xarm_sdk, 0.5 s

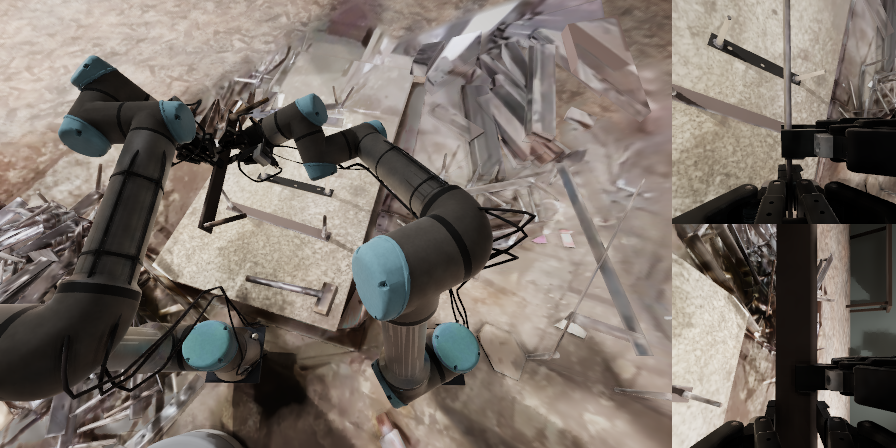R 476 305 454, 0 87 -49, -1 49 87, 40. L 440 314 462, 1 -49 -87, 0 -87 49, 7. Camera -98 -27 1077, 49 2 -87, 1 -100 -2
right.set_servo_cartesian([475.9, 304.7, 454.2, 119.3, 0.5, -179.6])
right.set_gripper_position(387)
left.set_servo_cartesian([439.6, 313.8, 461.6, 150.8, -0.5, 0.5])
left.set_gripper_position(64)

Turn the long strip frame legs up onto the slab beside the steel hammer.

right.set_servo_cartesian([523.9, 267.8, 414.6, 143.2, 0.5, -157.5])
right.set_gripper_position(1)
left.set_servo_cartesian([483.5, 266.7, 419.2, 126.7, -0.3, 21.4])
left.set_gripper_position(0)
